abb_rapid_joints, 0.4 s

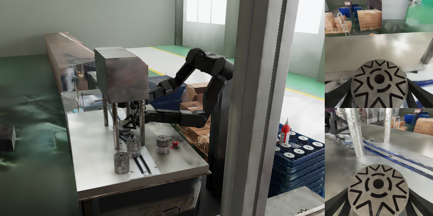R joints -20 39 34 -82 -41 18 6, 508 -201 33, 76 60 -26, 62 -78 -1, 75. L joints 29 0 -14 69 6 5 -22, 645 103 66, 96 -14 -26, -15 -99 -1, 74. Camera 1005 1739 780, -33 -88 -34, -94 35 0
T_ROB_R: MoveAbsJ [-20.0,38.7,33.8,-82.1,-41.0,18.3,6.1], vmax, fine, tool0;
T_ROB_R: g_MoveTo 74.7;
T_ROB_L: MoveAbsJ [28.9,0.2,-13.9,69.1,5.6,5.2,-22.3], vmax, fine, tool0;
T_ROB_L: g_MoveTo 74.5;

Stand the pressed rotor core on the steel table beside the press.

T_ROB_R: MoveAbsJ [-20.0,37.9,34.9,-80.7,-39.8,19.1,5.1], vmax, fine, tool0;
T_ROB_R: g_MoveTo 33.7;
T_ROB_L: MoveAbsJ [28.6,-0.9,-15.2,68.1,7.3,6.1,-21.2], vmax, fine, tool0;
T_ROB_L: g_MoveTo 33.9;
